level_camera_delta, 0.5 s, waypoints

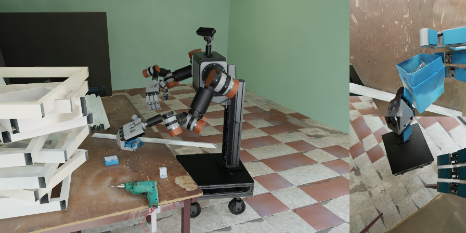R -99 719 2303, 31 87 39, 62 -50 61, 79, tips -101 -51 144, -124 -147 145, -98 -166 142, -69 -180 139. L -236 755 1670, 29 85 44, -71 50 -49, 43, tips -101 56 141, -116 142 143, -81 146 139, -29 112 99. Base. Head 35 36. Camera 856, 0 34 94, 100 0 0

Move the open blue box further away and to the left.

R500500500500500500501t500499500i500501500m500501500r500501500 L501507499514501507493t500500500i500500500m500501500r500500500 B500500501
